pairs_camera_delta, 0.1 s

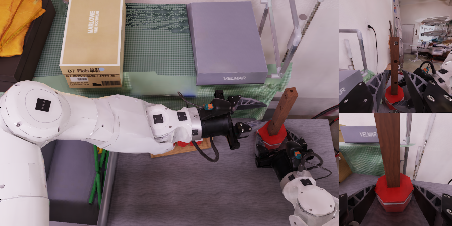R 277 63 1020, -15 -65 74, 99 -15 7, 72. L 218 5 886, 98 -13 15, 18 87 -45, 40. Camera 876, 0 -44 -90

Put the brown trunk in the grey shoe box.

R: position x=+0 y=+0 z=+0 rotation rx=+0.0 ry=-0.1 rz=-0.1 grip=-41 | L: position x=+9 y=-1 z=+0 rotation rx=+1.0 ry=+0.9 rz=+0.6 grip=-1
